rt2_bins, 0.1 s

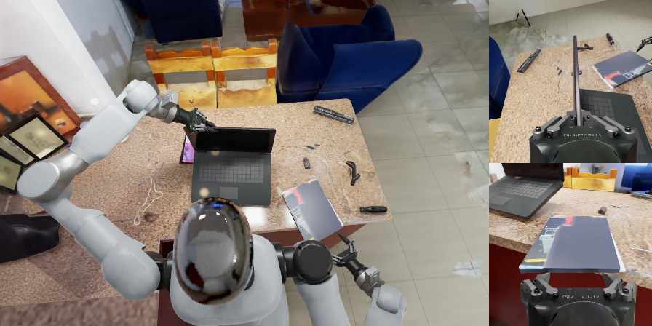R 120 -400 12, 82 34 -46, 39 -92 1, 87. L 498 20 298, 1 -75 -66, -98 11 -15, 9. Camera -92 -48 1133, 47 -3 -88, -8 -100 -1

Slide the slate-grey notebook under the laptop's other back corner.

0 136 128 128 128 128 134 34 128 128 128 128 128 128 255
